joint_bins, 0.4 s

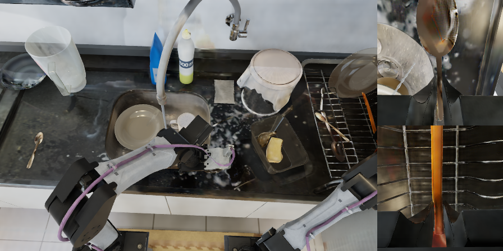R joints -52 138 132 -61 -23 -49, 367 -628 94, 53 -4 -85, 1 -100 5, 12. L joints -42 95 62 -38 13 47, 243 -6 59, 8 -38 -92, -100 0 -9, 7. Camera -32 0 849, 48 1 -88, 4 -100 1

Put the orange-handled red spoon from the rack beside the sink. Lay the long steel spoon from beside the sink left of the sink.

128 126 125 128 128 127 0 129 127 127 128 127 128 0
